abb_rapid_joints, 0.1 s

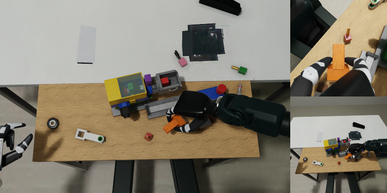R joints -77 -49 96 -5 14 0 1, 370 -41 99, -38 46 -80, 77 64 0, 20, tips 7 75 187, 23 117 185, 7 87 132, -14 98 127, -34 112 121. L joints 8 31 34 -20 0 -19 -17, 324 351 226, 56 -83 -2, 70 47 53, 25, tips 11 102 182, 1 135 195, 15 94 146, 37 102 140, 57 114 131. Camera 180 39 1017, 29 0 -96, 1 -100 0
T_ROB_R: MoveAbsJ [-77.0,-48.6,96.3,-5.3,13.7,-0.2,0.8], vmax, fine, tool0;
T_ROB_R: g_MoveTo 20.3;
T_ROB_R: Set_thumb [7.2,74.6,187.4];
T_ROB_R: Set_index [23.2,117.4,185.2];
T_ROB_R: Set_middle [7.1,87.2,131.7];
T_ROB_R: Set_ring [-14.4,98.1,126.9];
T_ROB_R: Set_little [-33.8,112.1,120.9];
T_ROB_L: MoveAbsJ [7.9,30.8,33.7,-20.3,0.5,-18.7,-16.8], vmax, fine, tool0;
T_ROB_L: g_MoveTo 24.8;
T_ROB_L: Set_thumb [10.9,102.1,182.1];
T_ROB_L: Set_index [0.9,135.2,195.1];
T_ROB_L: Set_middle [15.2,94.1,146.0];
T_ROB_L: Set_ring [37.0,101.9,139.6];
T_ROB_L: Set_little [57.1,113.6,131.4];

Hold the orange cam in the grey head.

T_ROB_R: MoveAbsJ [-74.7,-47.5,98.2,-3.9,4.6,-4.4,-2.1], vmax, fine, tool0;
T_ROB_R: g_MoveTo 0.0;
T_ROB_R: Set_thumb [7.3,74.5,187.4];
T_ROB_R: Set_ring [-14.4,98.2,126.8];
T_ROB_L: MoveAbsJ [7.9,30.8,33.7,-20.3,0.4,-18.7,-16.8], vmax, fine, tool0;
T_ROB_L: g_MoveTo 30.8;
T_ROB_L: Set_thumb [10.9,102.5,181.8];
T_ROB_L: Set_index [0.9,134.7,195.0];
